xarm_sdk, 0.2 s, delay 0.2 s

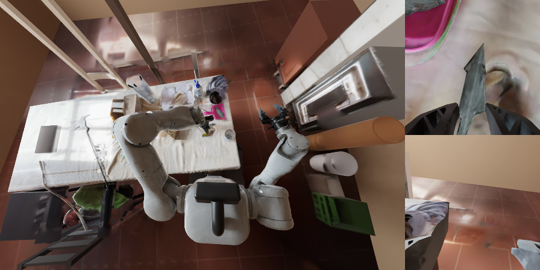R 459 -310 219, 93 24 -29, 26 -97 1, 79. L 405 50 51, 10 -27 -96, -94 -34 0, 23. Camera 147 9 870, 22 10 -97, 3 -100 -9
right.set_servo_cartesian([459.1, -310.0, 218.8, 177.9, -73.1, 16.9])
right.set_gripper_position(850)
left.set_servo_cartesian([404.8, 50.3, 50.9, 179.9, -16.8, -69.8])
left.set_gripper_position(246)

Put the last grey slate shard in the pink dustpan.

left.set_servo_cartesian([477.7, 18.4, 58.0, 180.9, -17.9, -82.4])
left.set_gripper_position(124)
